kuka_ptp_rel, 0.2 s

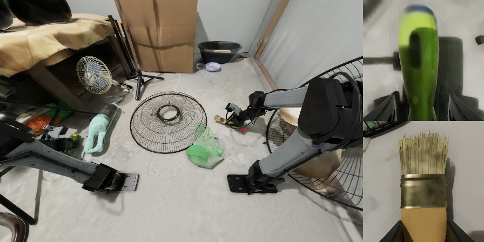R joints -12 100 56 -36 -33 -66, 332 -286 39, 26 50 -83, 84 -53 -6, 37. L joints 72 104 60 -31 22 56, 169 631 21, 43 10 -90, 23 -97 0, 46. Camera -69 -3 548, 62 2 -78, 1 -100 -1

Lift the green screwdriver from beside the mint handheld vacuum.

R: PTP_REL {A1 -0.32, A2 0.82, A3 1.70, A4 2.22, A5 1.28, A6 5.32}
R: GRIP(0.0)
L: PTP_REL {A1 -0.30, A2 0.18, A3 -0.58, A4 0.89, A5 -0.09, A6 -0.33}
L: GRIP(46.3)
